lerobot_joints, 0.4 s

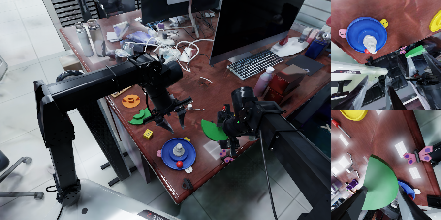R joints 23 98 83 -51 -7 92, 361 -116 114, 29 27 -92, -86 -34 -37, 55. L joints -32 105 103 -75 27 -69, 290 25 168, -10 -49 -87, 58 -74 35, 33. Camera -43 -61 654, 61 24 -75, 36 -93 0
{"right_j1.pos": 23.2, "right_j2.pos": 98.3, "right_j3.pos": 83.0, "right_j4.pos": -51.4, "right_j5.pos": -7.2, "right_j6.pos": 92.2, "right_grip.pos": 63, "left_j1.pos": -32.2, "left_j2.pos": 105.0, "left_j3.pos": 103.5, "left_j4.pos": -74.7, "left_j5.pos": 26.7, "left_j6.pos": -68.7, "left_grip.pos": 37}

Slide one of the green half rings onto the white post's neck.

{"right_j1.pos": 26.4, "right_j2.pos": 81.4, "right_j3.pos": 62.4, "right_j4.pos": -25.0, "right_j5.pos": -14.1, "right_j6.pos": 53.7, "right_grip.pos": 16, "left_j1.pos": -17.1, "left_j2.pos": 110.8, "left_j3.pos": 108.6, "left_j4.pos": -82.4, "left_j5.pos": 62.0, "left_j6.pos": -62.3, "left_grip.pos": 37}
